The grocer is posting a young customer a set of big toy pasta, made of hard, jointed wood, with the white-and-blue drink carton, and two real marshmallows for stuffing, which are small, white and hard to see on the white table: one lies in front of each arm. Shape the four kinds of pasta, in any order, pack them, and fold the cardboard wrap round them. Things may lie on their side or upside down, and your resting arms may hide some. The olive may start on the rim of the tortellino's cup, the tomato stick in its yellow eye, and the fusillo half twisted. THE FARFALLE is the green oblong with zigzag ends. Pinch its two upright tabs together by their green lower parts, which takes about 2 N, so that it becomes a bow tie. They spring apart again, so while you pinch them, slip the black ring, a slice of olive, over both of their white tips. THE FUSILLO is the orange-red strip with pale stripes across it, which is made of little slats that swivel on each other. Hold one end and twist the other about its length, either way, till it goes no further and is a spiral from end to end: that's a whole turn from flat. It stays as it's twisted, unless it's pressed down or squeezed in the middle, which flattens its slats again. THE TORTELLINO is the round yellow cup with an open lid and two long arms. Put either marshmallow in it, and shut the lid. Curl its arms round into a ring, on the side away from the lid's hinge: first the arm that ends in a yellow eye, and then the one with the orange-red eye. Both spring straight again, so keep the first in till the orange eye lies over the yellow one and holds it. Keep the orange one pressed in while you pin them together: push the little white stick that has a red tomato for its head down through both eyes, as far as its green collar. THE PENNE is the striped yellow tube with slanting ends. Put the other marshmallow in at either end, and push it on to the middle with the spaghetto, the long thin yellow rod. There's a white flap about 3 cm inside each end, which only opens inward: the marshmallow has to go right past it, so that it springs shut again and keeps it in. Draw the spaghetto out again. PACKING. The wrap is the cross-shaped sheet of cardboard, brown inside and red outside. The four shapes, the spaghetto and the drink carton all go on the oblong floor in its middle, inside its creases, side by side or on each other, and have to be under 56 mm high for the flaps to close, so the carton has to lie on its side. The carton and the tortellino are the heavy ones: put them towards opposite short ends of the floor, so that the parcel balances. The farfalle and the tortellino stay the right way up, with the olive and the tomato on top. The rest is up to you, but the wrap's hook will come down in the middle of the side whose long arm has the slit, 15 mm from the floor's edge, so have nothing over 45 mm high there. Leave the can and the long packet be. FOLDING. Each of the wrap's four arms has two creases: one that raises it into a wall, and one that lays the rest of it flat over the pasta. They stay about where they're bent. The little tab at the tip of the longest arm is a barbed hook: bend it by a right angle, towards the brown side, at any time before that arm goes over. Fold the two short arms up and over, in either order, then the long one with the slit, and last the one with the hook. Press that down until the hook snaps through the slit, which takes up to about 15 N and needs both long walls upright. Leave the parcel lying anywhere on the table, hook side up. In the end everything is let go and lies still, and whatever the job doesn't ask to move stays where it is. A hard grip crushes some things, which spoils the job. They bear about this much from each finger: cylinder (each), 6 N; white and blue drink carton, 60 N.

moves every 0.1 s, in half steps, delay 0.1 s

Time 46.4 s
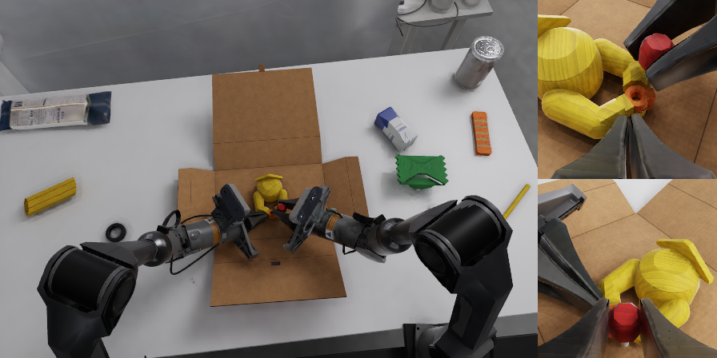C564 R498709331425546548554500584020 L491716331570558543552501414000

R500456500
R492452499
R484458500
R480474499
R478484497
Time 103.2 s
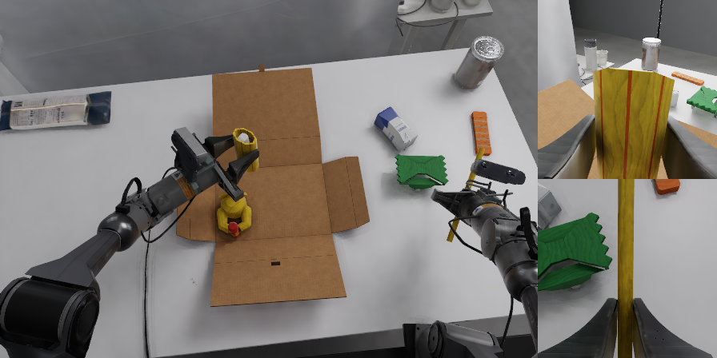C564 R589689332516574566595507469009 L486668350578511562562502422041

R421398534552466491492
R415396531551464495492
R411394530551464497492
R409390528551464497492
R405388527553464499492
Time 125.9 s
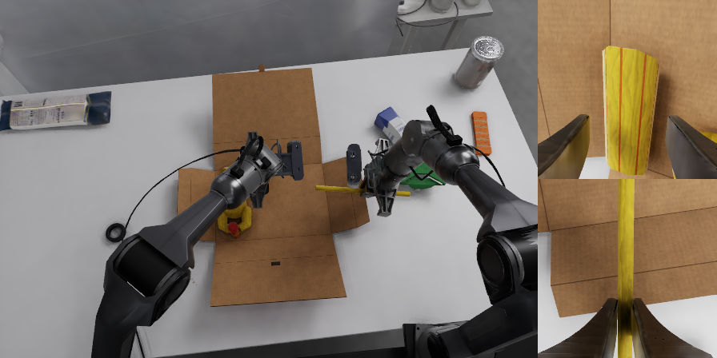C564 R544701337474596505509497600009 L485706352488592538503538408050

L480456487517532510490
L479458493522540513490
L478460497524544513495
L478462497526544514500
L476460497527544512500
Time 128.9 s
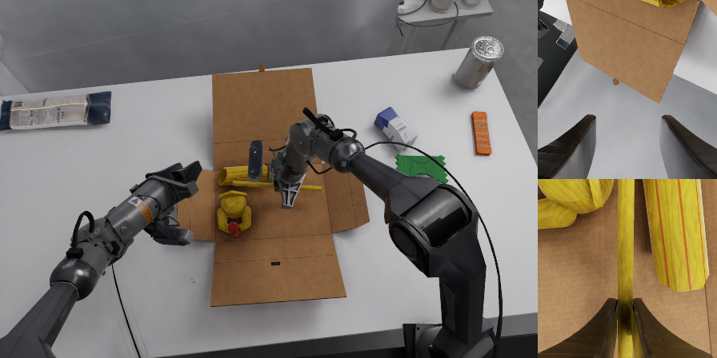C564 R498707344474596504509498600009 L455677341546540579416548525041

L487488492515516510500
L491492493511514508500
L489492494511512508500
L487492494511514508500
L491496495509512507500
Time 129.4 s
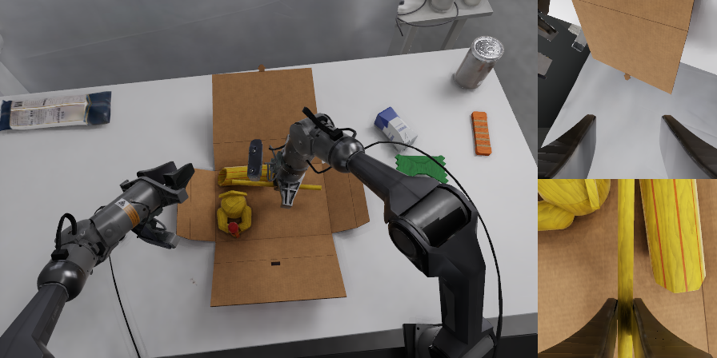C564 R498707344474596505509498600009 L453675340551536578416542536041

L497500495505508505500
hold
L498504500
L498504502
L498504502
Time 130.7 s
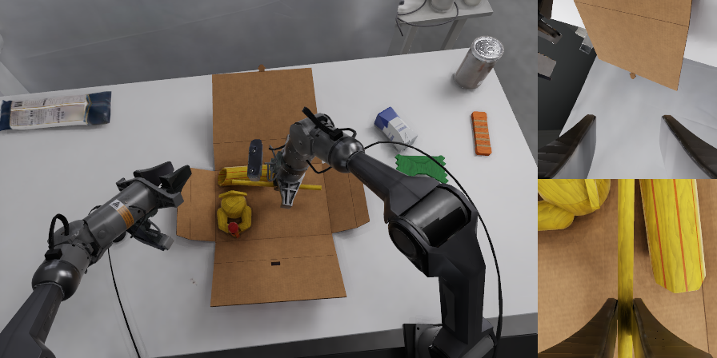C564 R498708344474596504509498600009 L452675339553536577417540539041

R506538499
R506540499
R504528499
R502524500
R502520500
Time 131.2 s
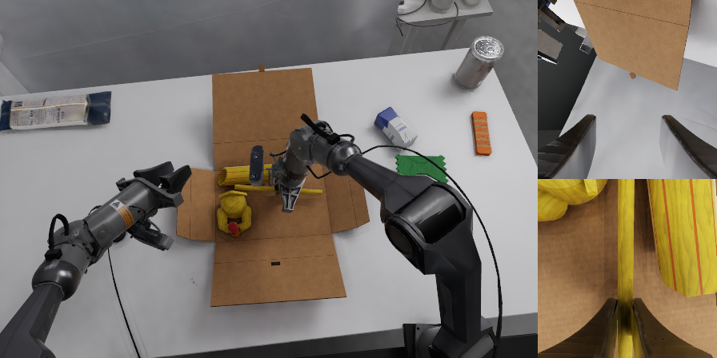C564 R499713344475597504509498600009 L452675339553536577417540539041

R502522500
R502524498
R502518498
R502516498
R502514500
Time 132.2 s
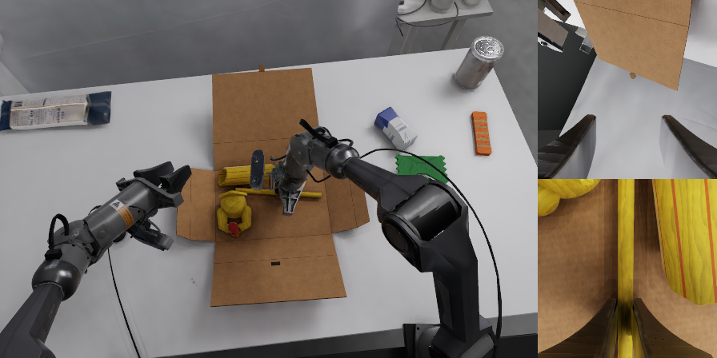C564 R499717343475597505509498600009 L452675339553536577417540539041

R502506498
R502504500498500500514
R502502500500500500514
R502500500500500500511
hold
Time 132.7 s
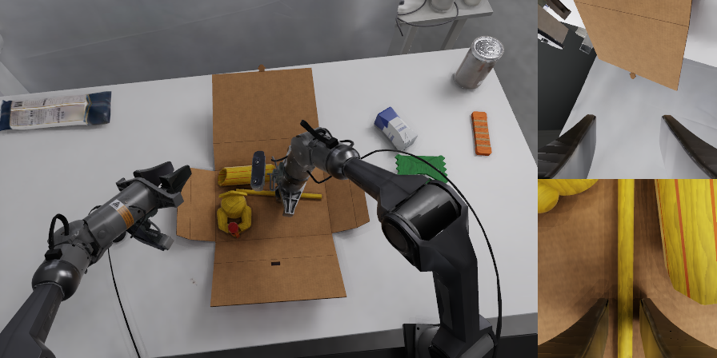C564 R499718343475597504509498600022 L452675339553536577417540539041

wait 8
R500484500
R502470500
R506440501
R510414501
R535412509500512500500
R563424515500522498500
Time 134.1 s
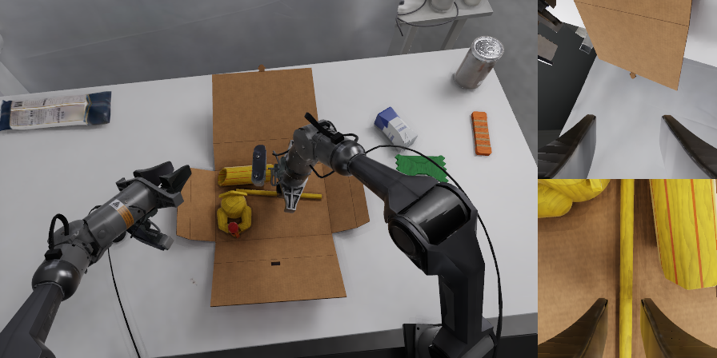C564 R501706344473596505512498599022 L452675339553536577417540539041

R582450517500530498500
R593472517498532498500
R589488512498530498500
R587490512498532498532
R585490514502534500532
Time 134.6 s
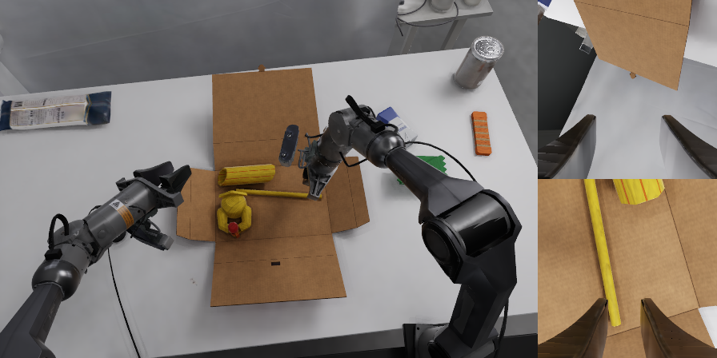C564 R519701347475597508533500594044 L452675339553536577417540539041

R578488517504532501518
R580490519504532501500
R584490522504534501500
R576490518504530501500
R578492519504532501500
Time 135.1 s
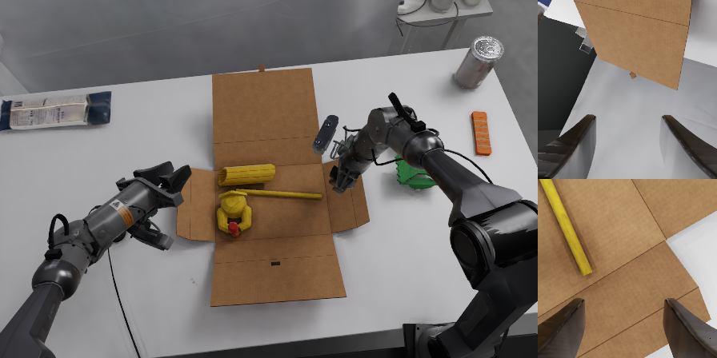C564 R534700350477596514552500586054 L452675339553536577417540539041

R582492517504534501500
R574494516504530501500
R576494518506532499500
R580496519506532499500
R574496518504530499500
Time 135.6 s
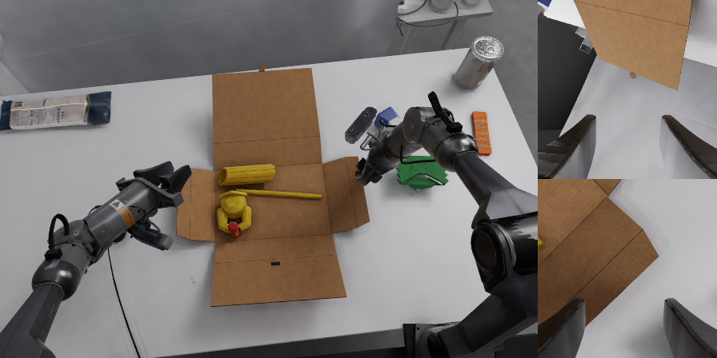C564 R551699353480596521571499570054 L452675339553536577417540539041

R578498517504532501500
R582498517504534501500
R574500516506530501500
R576500516506532499500
R580502517506532499500
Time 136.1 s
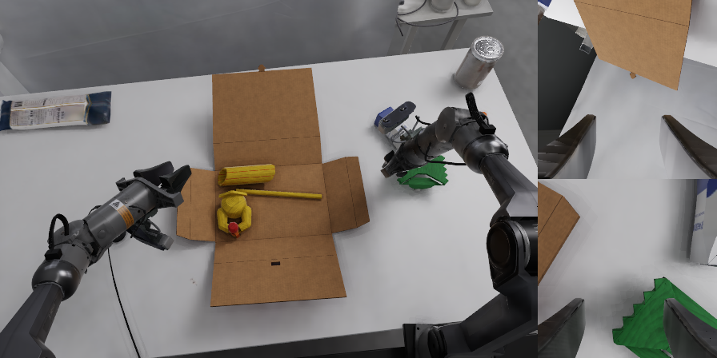C564 R567700356485595527585499553054 L452675339553536577417540539041

R576500516504530501500
R580502517504532501500
R582506517504532499500
R580508519504532499500
R584512522504530499500
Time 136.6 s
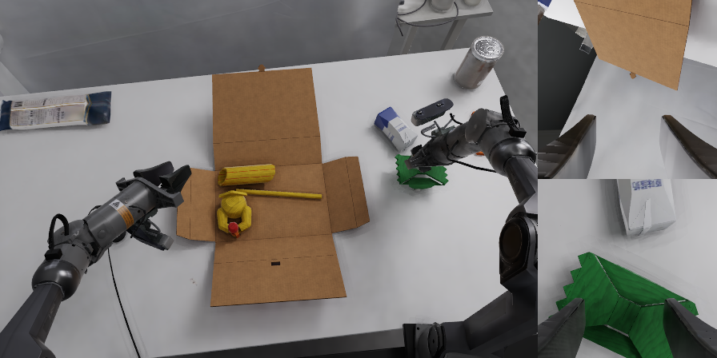C564 R581700358490594532594498534054 L452675339553536577417540539041

R588514522504530499500
R588512524504530499500
R590512524504532499500
R590514524506532499500
R592514525506532499500
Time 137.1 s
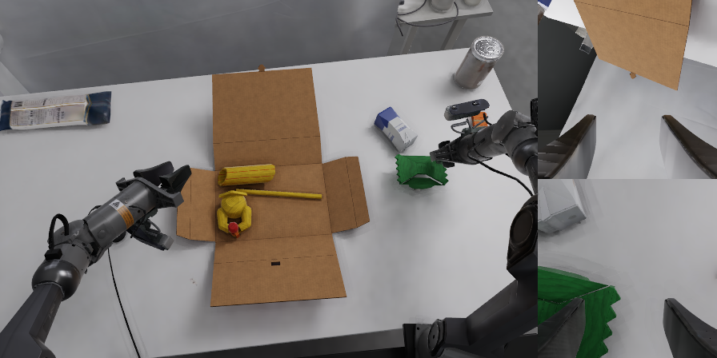C564 R600704362497594535599499511054 L452675339553536577417540539041

R588514524506528499500
R578512523506524499500
R566510519504520499500
R554508517505516497500
R544504516505514497500
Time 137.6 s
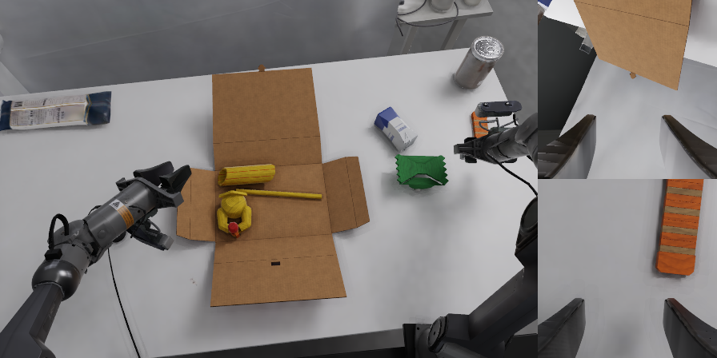C564 R612706364502593537600499496054 L452675339553536577417540539041

R533502513503510496500
R529502512502508498500
R527502512502506498500
R527504510502506498500
R525502509503506496500
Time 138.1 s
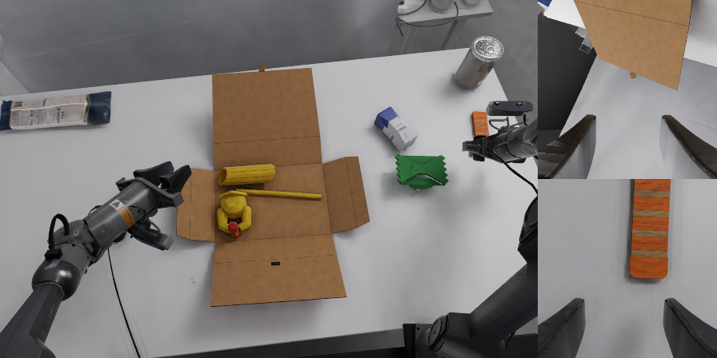C564 R618707365505593538600499491054 L452675339553536577417540539041

R525502511503506496500
R525502511505506497500
R521500511
R515500510
R509500509
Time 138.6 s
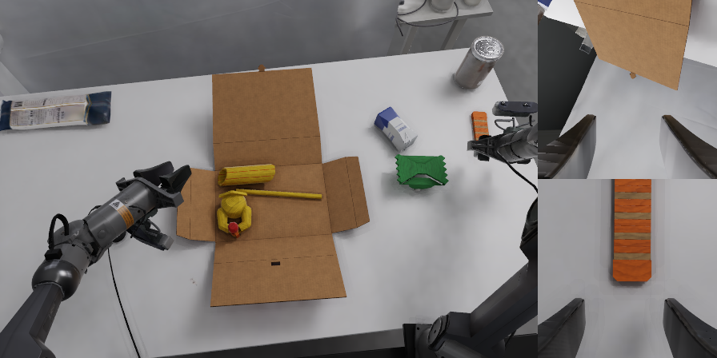C564 R620708365506592539599499488054 L452675339553536577417540539041

R507498509
R507498509
R507498509
R505498507
R503500505
hold
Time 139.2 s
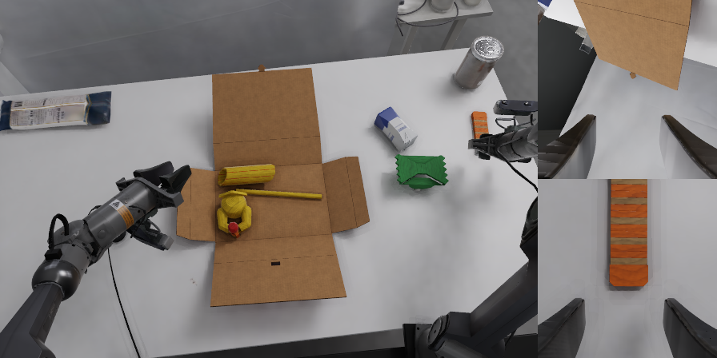C564 R621708366507592539599498487054 L452675339553536577417540539041

hold
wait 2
R501510506
R504522513
R504532517
R504532517
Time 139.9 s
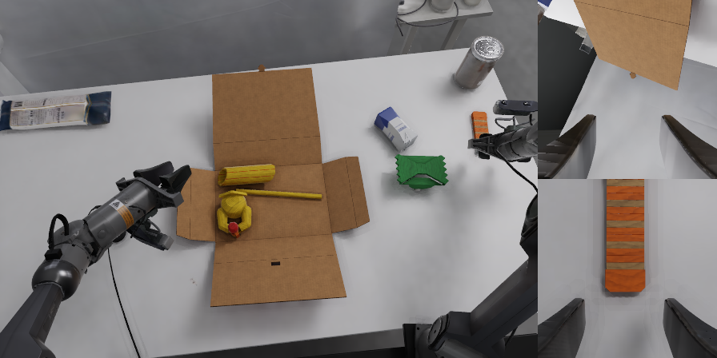C564 R622712368507592539599498487054 L452675339553536577417540539041

R502528514
R502522512
R500516512
R499512510
R497512510
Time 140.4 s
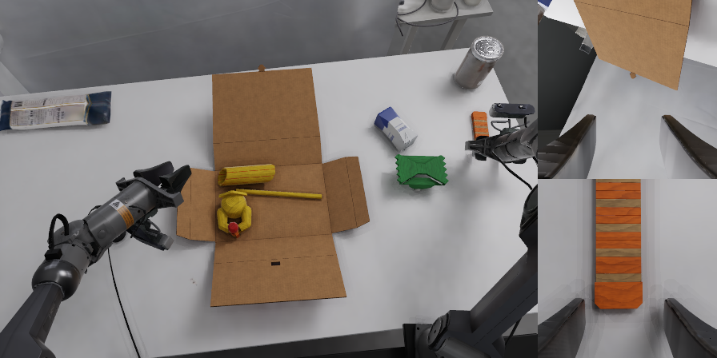C564 R623716370508592539599497487054 L452675339553536577417540539041

R497514510
R497514510
R495510507
R495504505
R495500503
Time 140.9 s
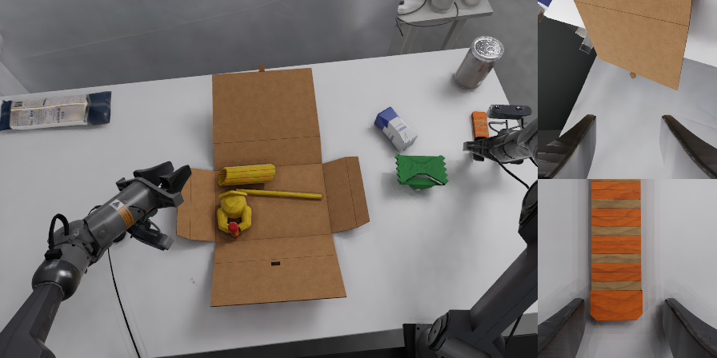C564 R624718371508592539599497487054 L452675339553536577417540539041

R494500503
R494498503
R494500503
R495500503
hold
R498500500500500500460
R498498500500500500460
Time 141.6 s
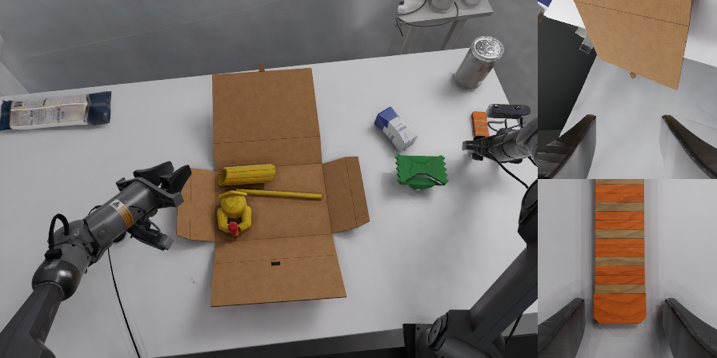C564 R623718371507592539599498487040 L452675339553536577417540539041

R500500500500500500461
R500500498500500500468
R500500498500500500468
R500500498500500500468
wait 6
R498486500 L509498493500506500500
R498474500 L520496485500512500500
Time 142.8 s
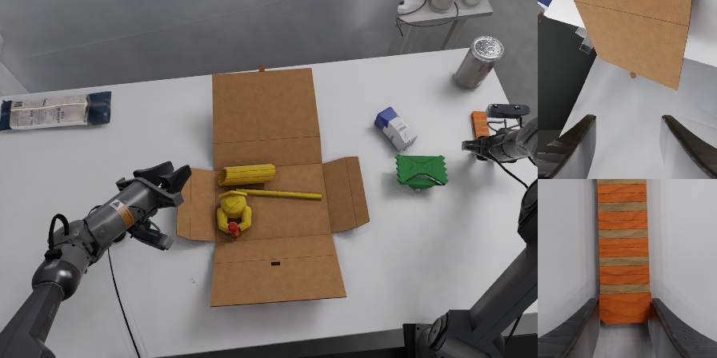C564 R623718371507592539599498487034 L453676339554536576417540540041

R482456498501494494490 L538494471502524500500
R466438495504488488490 L554492459502534498500
R444438494505478480490 L552492461504532499500
R429450490505472475490 L543496466502526498500
R445468492505476478490 L527498477502516500500
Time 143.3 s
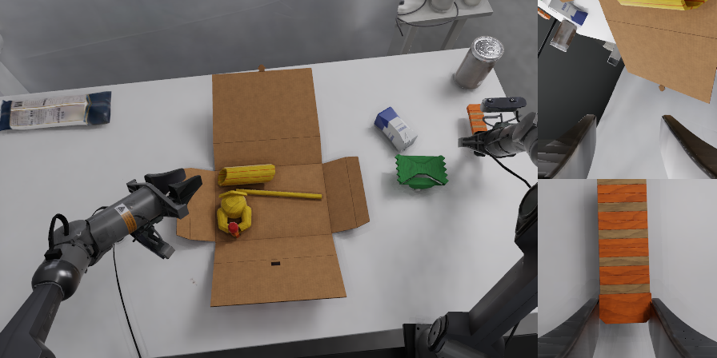C564 R615709370510590542599490497034 L460675333566535567425540553041

R444468494509474479490 L518500486502510500500
R438464494513472478490 L511500491502506500500
R454468496511478481490 L509500493
R446466499513474480490 L507502493
R438464498515472480490 L507502495
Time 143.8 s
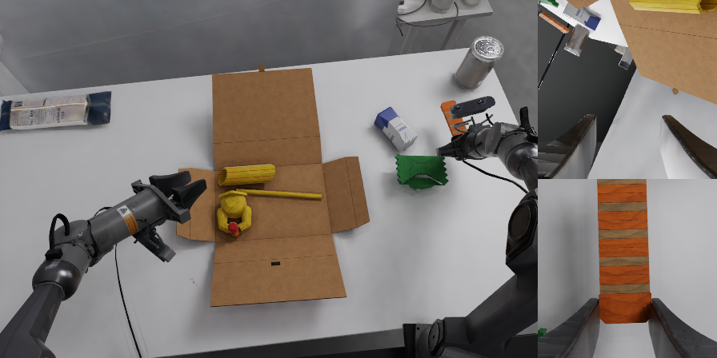C564 R603704369513586550596477514034 L461674332568534565427539556041

R454470498514478484490 L505502495
R446468499516474484490 L503502496
R436464499519470482490 L503502496
R452470499514476486490
R443468500516472486490
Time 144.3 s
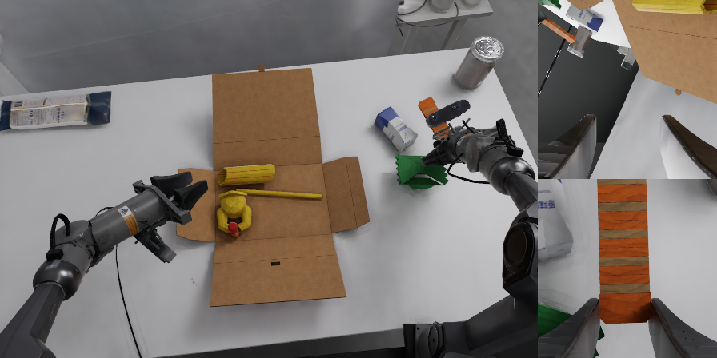C564 R590698367512578561588463530034 L462675331569534564428540557041

R434466497518470486490
R450474497515476490490
R442472498518472488490
R432470497520468489490
R446474499515474492490
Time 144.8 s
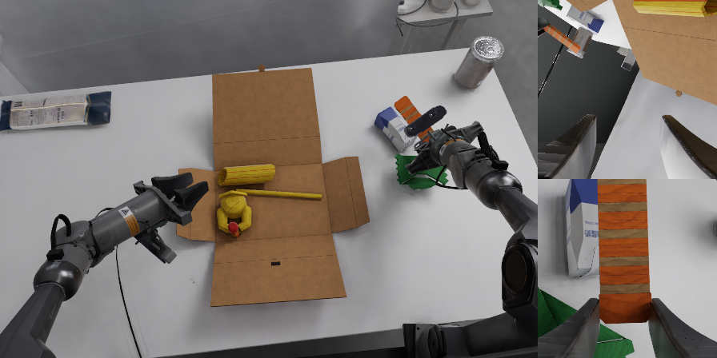C564 R579695365505572570579454541033 L462675331569534564428540557041

R437472500517470492490
R430470496519468491490
R446476497515474492490
R438474498517472492490
R428474496519468493490
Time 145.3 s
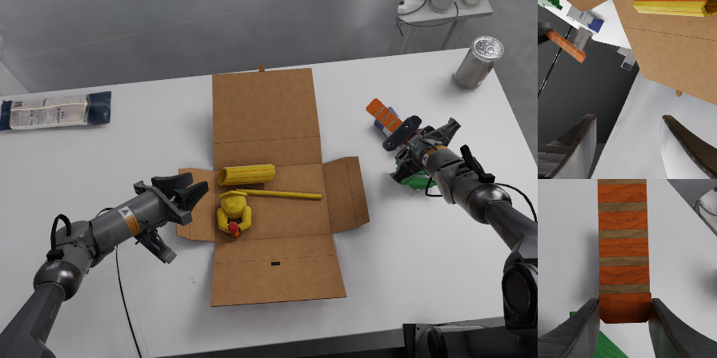C564 R567691364494564576567446550033 L462675331569534564428540557041

R444478496517474492490
R436476495519470493490
R426476494521466493490
R442478496517474496490
R432478495517470494490
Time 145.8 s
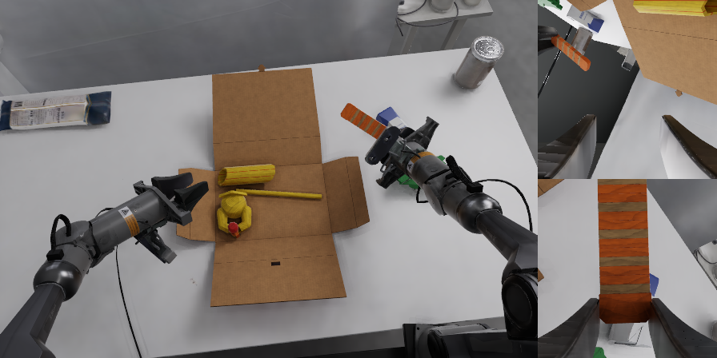C564 R553688363479555581552436557033 L462675331569534564428540557041

R424478492519466495490
R438482494515472496490
R430484493517468496490
R422486491516466498490
R435490491512472500490
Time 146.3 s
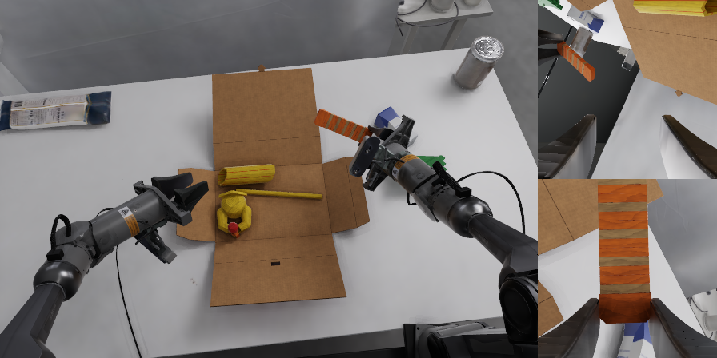C564 R540684361464547581538428558033 L462675331569534564428540557041

R427496490510468499490
R421500489510464501490
R431500491510470501490
R424494492512468504490
R418490495511464506490
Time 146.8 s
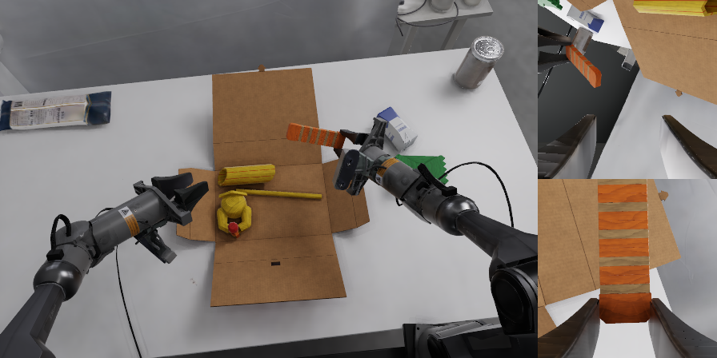C564 R527684359447541574526425560033 L462675331569534564428540557041

R430492496510470503490
R424494494509466505490
R418494491509464505490
R432494495507470505490
R425496490507466507490
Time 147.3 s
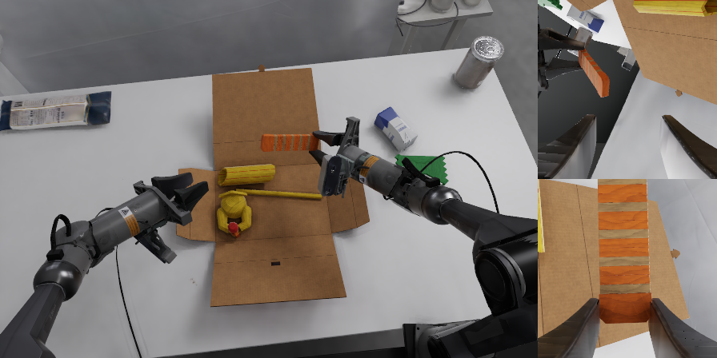C564 R513684357431536562513421560033 L462675331569534564428540557041

R418498491509464509490
R433498491507470507490
R429498488507466507490
R429498490507466507490
R437498491505470507490
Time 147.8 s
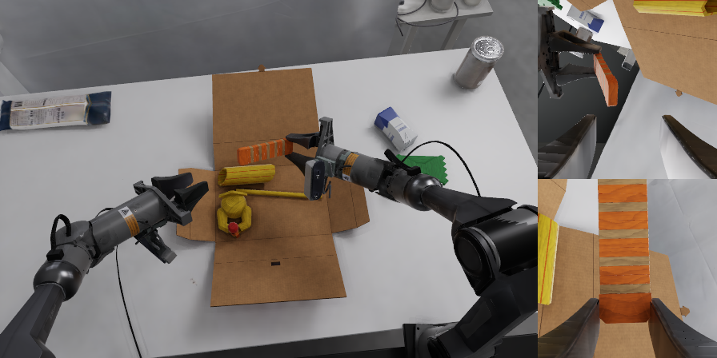C564 R501684356418530549504418557033 L462675331569534564428540557041

R443500490503472506490
R449500491503476506490
R455500492503478506490
R461500491503480505490
R467500493501484504490
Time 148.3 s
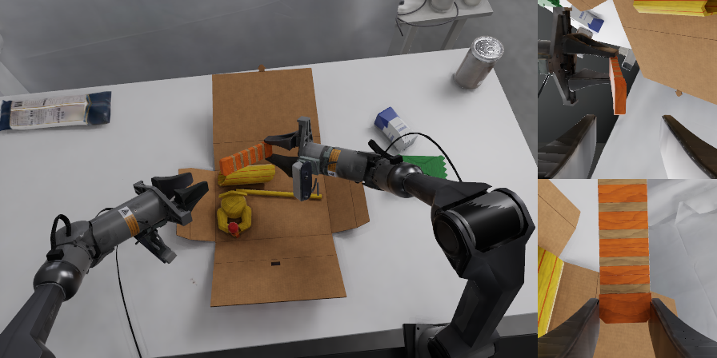C564 R491685354410525536498416554033 L462675331569534564428540557041

R475500495500488502490
R478500495500490502490
R478500495499490504490
R476502495499488504490
R476502495501488504490
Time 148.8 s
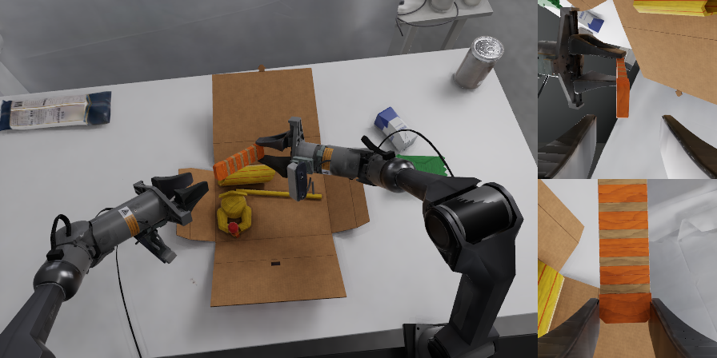C564 R487685353407523530496415553033 L462675331569534564428540557041

R482500496500490502490
R488500498500494502490
R492500499
R492500499
R494500499
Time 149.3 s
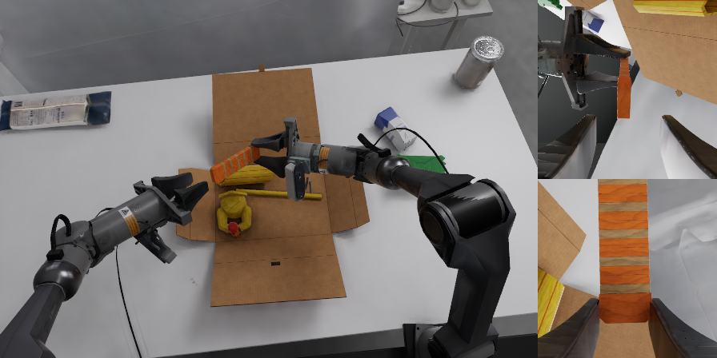C564 R486685353406522527495415552033 L462675331569534564428540557041

R494498499
R494500499
hold
hold
hold
hold
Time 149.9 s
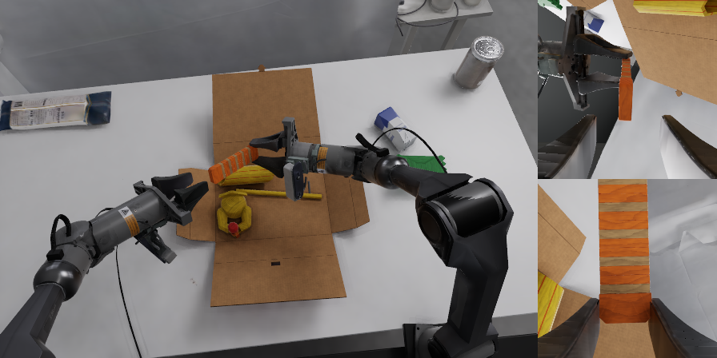C564 R485685353406522526495415552033 L462675331569534564428540557041

hold
L505504505
L511506508
L520512515502498500500
L524516519
L521518521
L516516518
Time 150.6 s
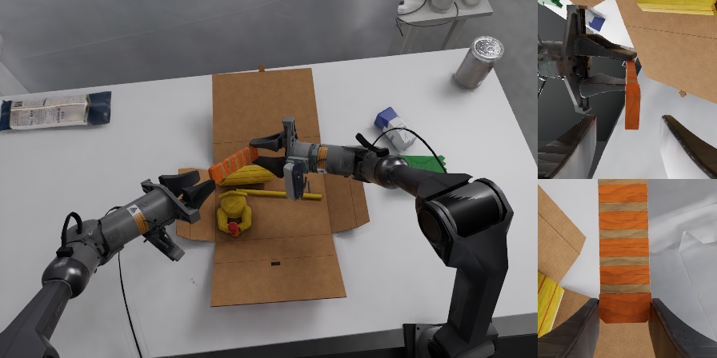C564 R485685353406522526495415552033 L466676333569533565428539557041

L514512518500498500500
L512508518
L511506520
L508502517
L508502515
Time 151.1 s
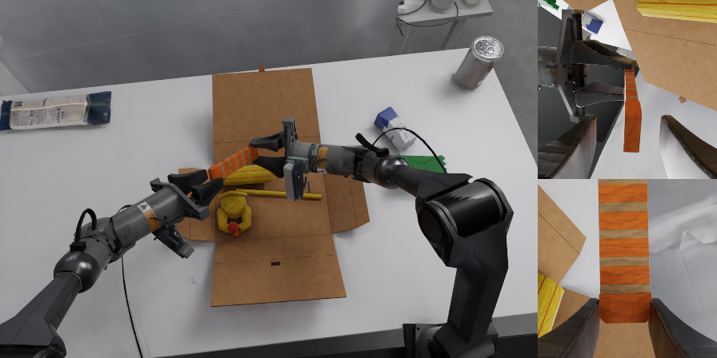C564 R485685353406522526495415552033 L469678335568534565427540556041

L508502515
L506502513
L502500512
L501500510
L501498508
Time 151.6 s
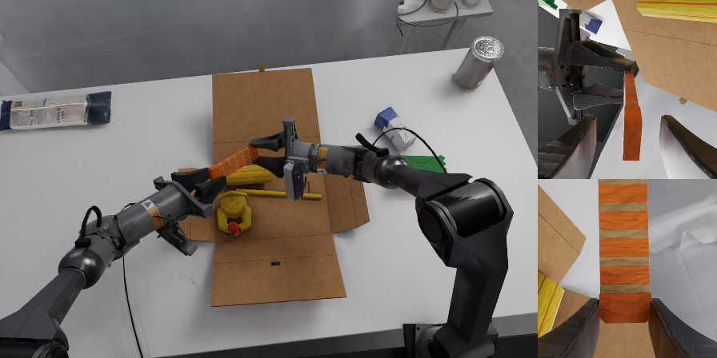C564 R485685353406522526495415552033 L470679336568534565427540555041

L501498508
L501498508
L499498506502500500460
L500500502502500500460
L500500502502500500475
